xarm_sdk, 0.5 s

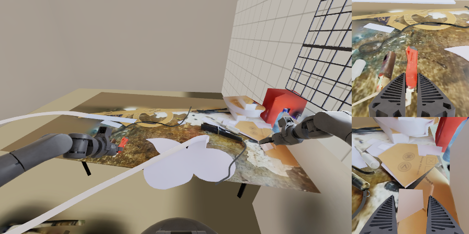R 542 -535 35, 62 -4 -79, -7 -100 0, 85. L 490 353 28, 70 -4 -71, -5 -100 0, 29. Base. Camera -119 26 599, 86 0 -50, 0 -100 1
right.set_servo_cartesian([542.4, -534.6, 34.9, 179.8, -38.2, -3.7])
right.set_gripper_position(605)
left.set_servo_cartesian([490.4, 353.5, 27.5, -180.0, -44.6, -3.0])
left.set_gripper_position(203)
base.move(0.0, 0.0, 0.0)

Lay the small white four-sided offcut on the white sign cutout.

right.set_servo_cartesian([544.9, -534.5, 25.0, 179.8, -38.2, -3.8])
right.set_gripper_position(609)
left.set_servo_cartesian([491.3, 353.4, 25.2, -180.0, -44.8, -2.9])
left.set_gripper_position(412)
base.move(-0.1, 0.1, 0.0)
